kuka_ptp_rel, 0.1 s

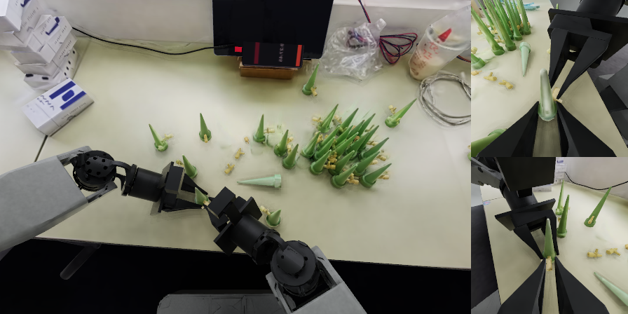R joints 22 -16 24 108 5 -16 23, 387 18 35, 59 68 -44, 76 -65 0, 15. L joints 21 46 -61 -91 18 -5 49, 403 42 15, -13 -85 -51, -99 16 -1, 28. Camera 263 -30 530, 43 -1 -91, -1 -100 0

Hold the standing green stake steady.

R: PTP_REL {A1 -0.10, A2 0.02, A3 0.01, A4 -0.09, A5 0.01, A6 0.00, A7 0.05}
R: GRIP(48.1)
L: PTP_REL {A1 0.01, A2 -0.07, A3 -0.01, A4 0.11, A5 -0.04, A6 -0.03, A7 -0.04}
L: GRIP(0.0)
